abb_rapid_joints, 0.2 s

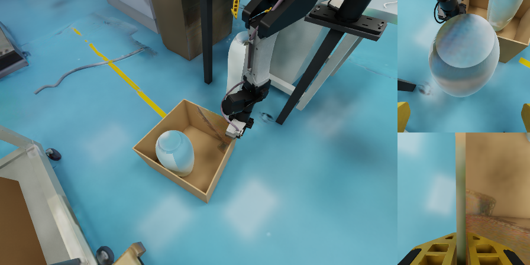R joints 158 176 77 25 -10 -33, -353 -172 220, -32 -6 -95, -21 98 0, 5. L joints -82 102 31 -5 41 67, -66 8 532, -61 -27 -74, -43 90 2, 94. Camera -707 -315 870, 34 37 -87, 65 -76 -7
T_ROB_R: MoveAbsJ [158.2,175.8,76.7,24.6,-9.6,-33.1], vmax, fine, tool0;
T_ROB_R: g_MoveTo 5.2;
T_ROB_L: MoveAbsJ [-81.6,102.0,31.0,-5.5,40.9,67.4], vmax, fine, tool0;
T_ROB_L: g_MoveTo 94.0;

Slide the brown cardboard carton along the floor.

T_ROB_R: MoveAbsJ [155.9,173.8,68.3,22.4,-6.5,-41.8], vmax, fine, tool0;
T_ROB_R: g_MoveTo 0.0;
